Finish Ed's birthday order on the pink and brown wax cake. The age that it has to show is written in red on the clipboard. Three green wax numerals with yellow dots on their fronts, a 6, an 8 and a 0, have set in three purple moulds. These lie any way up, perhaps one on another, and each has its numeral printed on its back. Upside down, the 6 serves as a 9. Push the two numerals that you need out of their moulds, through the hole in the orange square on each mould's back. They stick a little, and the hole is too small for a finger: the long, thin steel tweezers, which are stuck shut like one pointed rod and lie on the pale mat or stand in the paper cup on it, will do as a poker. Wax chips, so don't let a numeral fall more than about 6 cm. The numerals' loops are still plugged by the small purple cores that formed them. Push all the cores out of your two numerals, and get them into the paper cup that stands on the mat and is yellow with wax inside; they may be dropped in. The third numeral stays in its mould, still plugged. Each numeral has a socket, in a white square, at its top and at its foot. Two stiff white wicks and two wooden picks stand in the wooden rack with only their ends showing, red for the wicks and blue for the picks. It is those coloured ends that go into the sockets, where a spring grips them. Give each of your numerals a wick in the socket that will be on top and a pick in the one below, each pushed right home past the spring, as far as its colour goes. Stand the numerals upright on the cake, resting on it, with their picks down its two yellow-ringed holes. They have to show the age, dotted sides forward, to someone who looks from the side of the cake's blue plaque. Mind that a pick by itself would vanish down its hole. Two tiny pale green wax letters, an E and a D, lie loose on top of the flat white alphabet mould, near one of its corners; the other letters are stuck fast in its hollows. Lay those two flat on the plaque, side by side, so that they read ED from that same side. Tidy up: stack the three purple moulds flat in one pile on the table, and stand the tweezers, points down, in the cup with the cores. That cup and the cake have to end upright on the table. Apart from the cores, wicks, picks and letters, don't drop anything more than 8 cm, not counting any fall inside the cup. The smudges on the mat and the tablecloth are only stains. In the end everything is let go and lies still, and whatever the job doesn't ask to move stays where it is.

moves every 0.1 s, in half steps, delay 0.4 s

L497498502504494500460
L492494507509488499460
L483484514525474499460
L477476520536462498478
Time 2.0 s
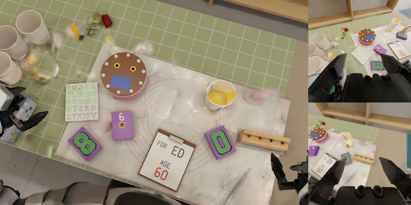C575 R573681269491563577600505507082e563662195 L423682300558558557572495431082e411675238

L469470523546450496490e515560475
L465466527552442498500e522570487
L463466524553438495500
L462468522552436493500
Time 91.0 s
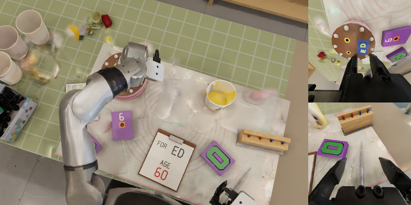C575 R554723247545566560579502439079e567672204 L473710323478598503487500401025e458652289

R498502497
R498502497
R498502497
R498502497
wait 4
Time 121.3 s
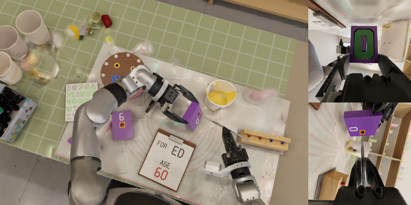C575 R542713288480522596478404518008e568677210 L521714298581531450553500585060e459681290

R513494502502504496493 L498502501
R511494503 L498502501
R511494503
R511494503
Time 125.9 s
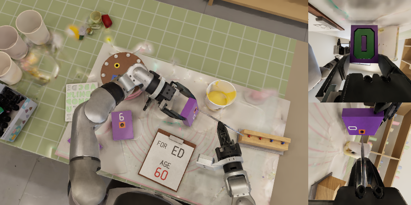C575 R540713292485521597475405517008e567682212 L520715301582533453550500587060e458681290

R511490496
R511494496
R513494495 L500500504
R517494493 L499500505
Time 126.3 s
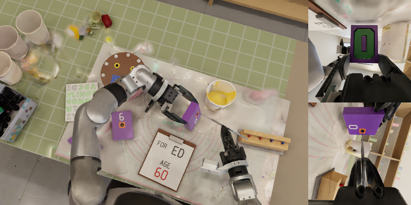C575 R542712289482522596475405517008e568678211 L521714298580532449554500584060e459681290

R518494492 L500500504
R516494495
R511496498
R507498500
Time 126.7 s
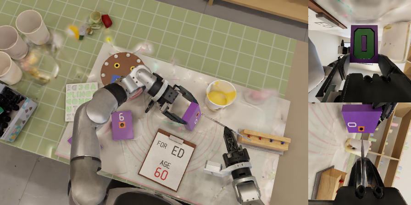C575 R544711288482522596476404517008e568676210 L521714298580531449554500584060e459681290

R504500500
R504500500
R505500501
R505500501
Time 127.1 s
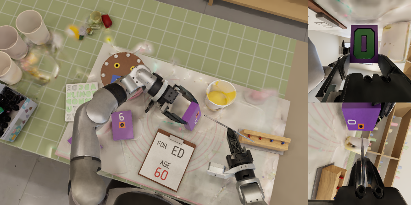C575 R545711287482521596476404517008e569674209 L521714298580531449553500584060e459681290

R505500501
R505500501
R505500501
R504500500
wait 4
R494506501499498503493
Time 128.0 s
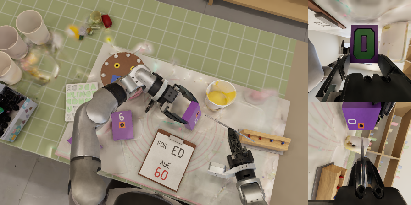C575 R546711287482521596476404517008e569674209 L521714298581531450553500585060e459681290

R489510504500496504493
R483512507501496506493
R481514507501496506493
R486510504
R488508503
R489506504
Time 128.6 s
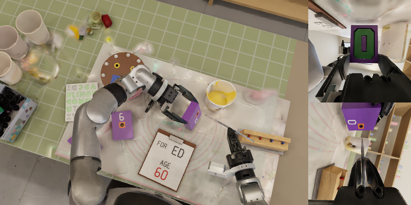C575 R545712288481520596479404516008e568675210 L521714298581531450553500585060e459681290

R485504506
R486504508
R485504506
R483504507
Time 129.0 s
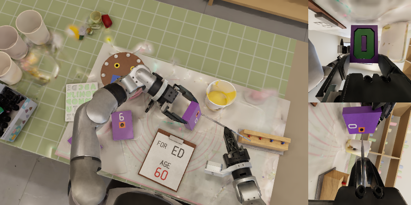C575 R543713288480520596480403516008e568678210 L521714298581531450553500585060e459681290

R489502504
R489500502
R491500501
R491500501
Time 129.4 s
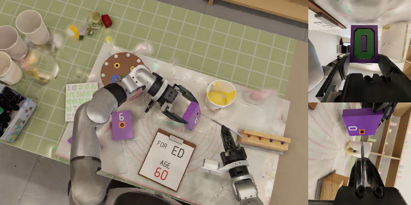C575 R541714290481520596480403516008e568680211 L521714299581531450552500585060e459681290

R491500501
R491500501
R491500501
R491500501
R491500501
R491500501
R491500501
R493500500
R493500500
R493500500
R496500500
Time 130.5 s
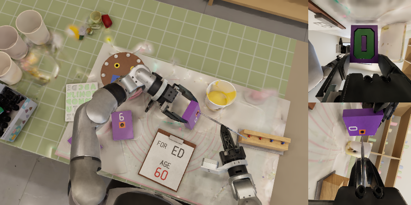C575 R541714290481520596479403516008e568681211 L521714299581532451552500585060e459681290

R500498496
R504496491
R506494490
R502494492
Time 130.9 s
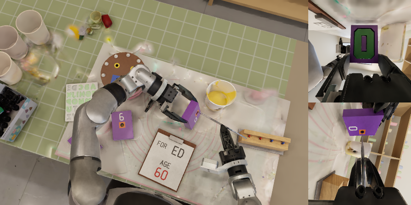C575 R541714290481520596479403516008e568680211 L521714299581532451552500585060e459681290

R497496495 L499500505
R493498500 L499500505
R491500505 L499500505
R490504506 L497500506
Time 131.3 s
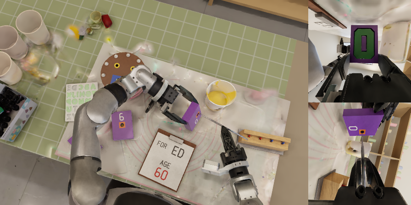C575 R542714289480520596479404516008e568679210 L521714298580531449554500584060e459681290

R493502504 L497500506
L499500505
L498500504
hold
